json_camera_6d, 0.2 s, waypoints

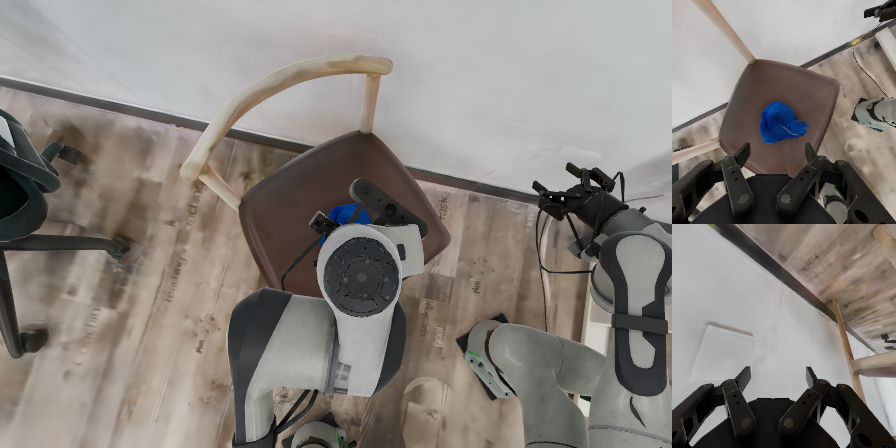R 487 -112 919, -41 -63 66, -88 47 -10, 88. L 26 32 713, 2 -4 100, 80 59 1, 88. Camera 1295, 0 -19 -98
{"right": {"position": [0.487, -0.112, 0.919], "rotation": [0.247, 0.618, 0.747, -0.878, 0.468, -0.096], "gripper": 0.088}, "left": {"position": [0.026, 0.032, 0.713], "rotation": [0.595, -0.803, -0.043, 0.804, 0.595, 0.006], "gripper": 0.088}}

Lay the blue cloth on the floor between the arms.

{"right": {"position": [0.487, -0.112, 0.919], "rotation": [0.247, 0.618, 0.747, -0.878, 0.468, -0.096], "gripper": 0.088}, "left": {"position": [0.027, 0.028, 0.749], "rotation": [0.594, -0.803, -0.048, 0.804, 0.594, 0.010], "gripper": 0.088}}
